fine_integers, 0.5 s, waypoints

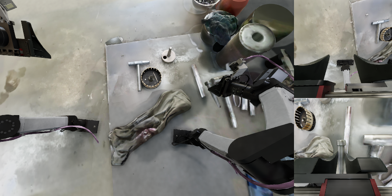R 272 -400 100, 51 49 -71, 36 -87 -34, 22. L 276 369 313, 46 -2 -89, -1 -100 2, 87. Camera 72 -93 654, 20 6 -98, 10 -99 -4
27195,-40048,9989,-25252,-3309,-8548,2239,27569,36857,31264,30366,-56,7316,8700

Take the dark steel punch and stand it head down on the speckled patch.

31242,-34644,13455,-23912,1329,-5108,0,28436,25686,28585,28201,-5406,9181,8062
